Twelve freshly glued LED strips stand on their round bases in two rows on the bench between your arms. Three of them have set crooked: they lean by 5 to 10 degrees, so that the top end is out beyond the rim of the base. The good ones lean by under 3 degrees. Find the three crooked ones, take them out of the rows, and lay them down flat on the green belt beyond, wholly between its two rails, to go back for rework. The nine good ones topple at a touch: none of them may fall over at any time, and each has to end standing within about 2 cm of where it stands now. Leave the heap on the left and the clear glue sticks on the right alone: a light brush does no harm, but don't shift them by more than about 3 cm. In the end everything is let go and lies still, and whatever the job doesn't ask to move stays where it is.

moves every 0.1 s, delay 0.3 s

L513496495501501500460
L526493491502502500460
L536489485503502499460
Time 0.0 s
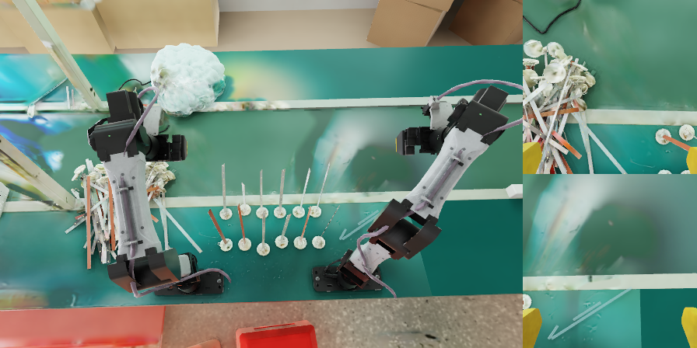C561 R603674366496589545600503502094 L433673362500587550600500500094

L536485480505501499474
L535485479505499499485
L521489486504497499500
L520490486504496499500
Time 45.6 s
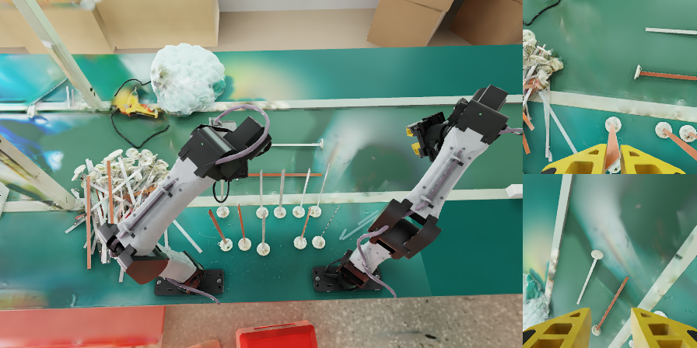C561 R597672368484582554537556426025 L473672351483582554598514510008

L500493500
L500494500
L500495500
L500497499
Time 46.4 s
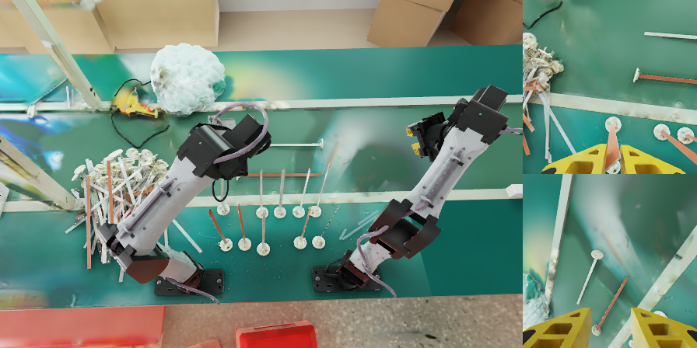C561 R597672368484583554537556426025 L473670351483581555599513511007

L500498508501498495494
L499496517502495491494
L498495526500490486494
L498497530497488483494
L501503529494487482494
L504508526491486481494
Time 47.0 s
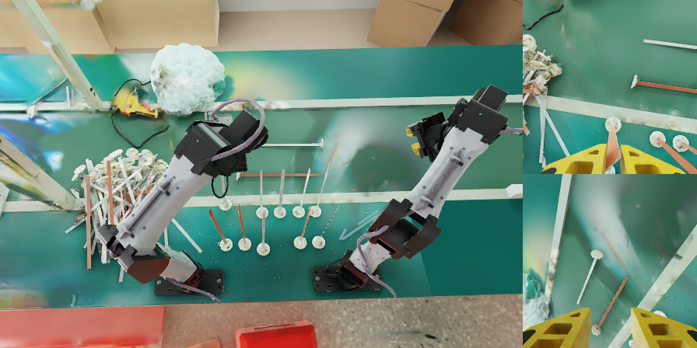C561 R597672368484583554537556426025 L472669355484581557598508516007

L505510524490485480494
L504510523489484479494
L504513521488484479494
L505514519488484478494
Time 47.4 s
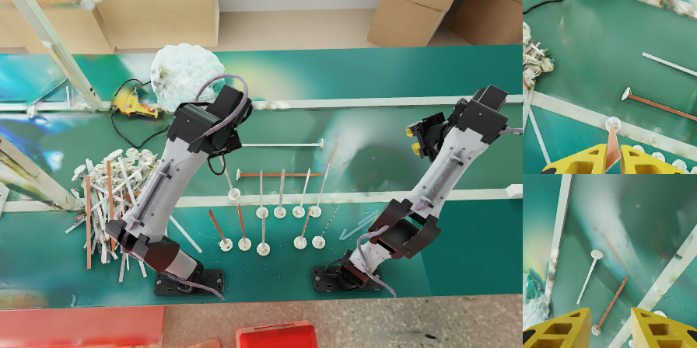C561 R597672368484583554537556426025 L469668364487584552594494533007

L507517518488484478494
L507519516487484477494
L508521515486484477494
L509522514485484477494
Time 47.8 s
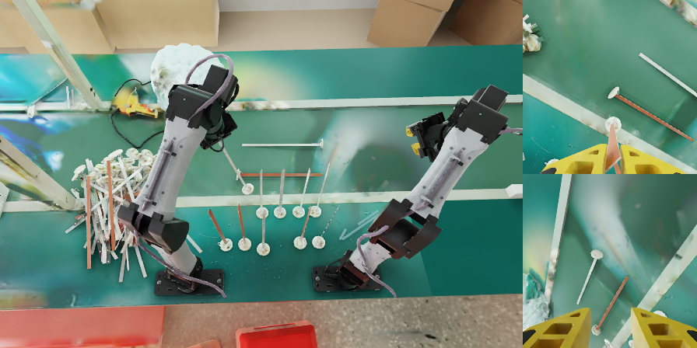C561 R597672368484583554537556426025 L468671372493591542584483551007

L511523515485485478494
L511524515485484478494
L511526516485484478494
L511526517486483477494
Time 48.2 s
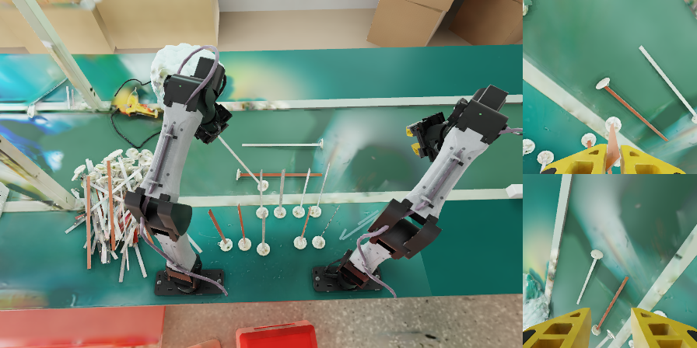C561 R597672368484583554537556426025 L468678378504595530569476568007

L512526518486483477494
L511528517485483478494
L511533516483483478494
L511535516482483478494
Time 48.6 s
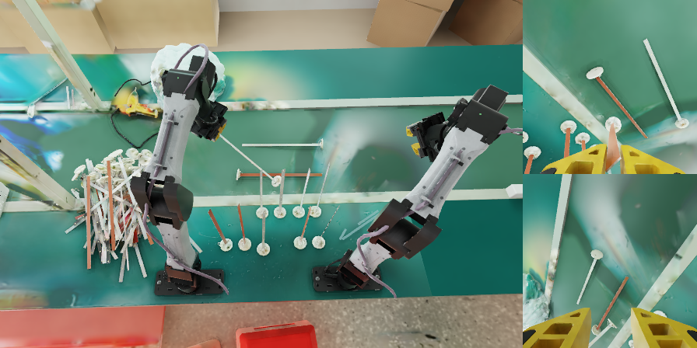C561 R597672368484583554537556426025 L468685383516597520552475582007

L510538515481483478494
L510541515480482479494
L510545514480482480494
L509547512480483481494
